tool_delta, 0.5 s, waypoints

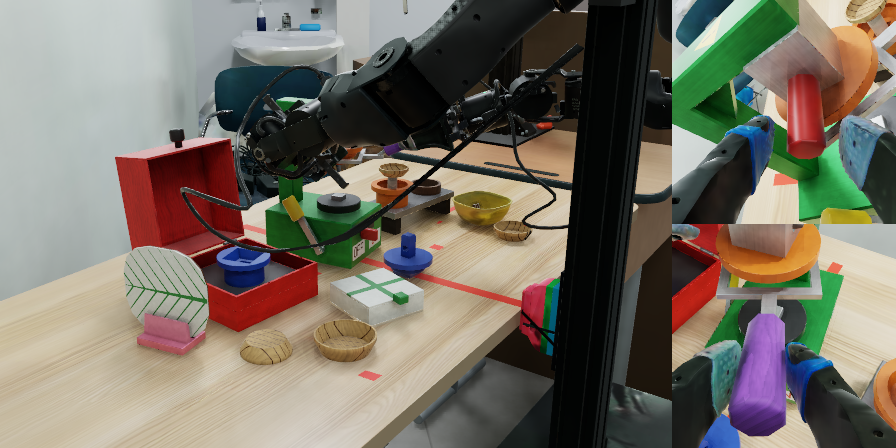R 100 282 1134, -92 37 12, 13 0 99, 20. L -22 271 1097, 26 22 94, 66 67 -34, 32. Camera 470, 0 34 94, 100 1 0

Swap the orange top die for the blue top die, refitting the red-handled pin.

R507500497499500501480 L500500500500499500468
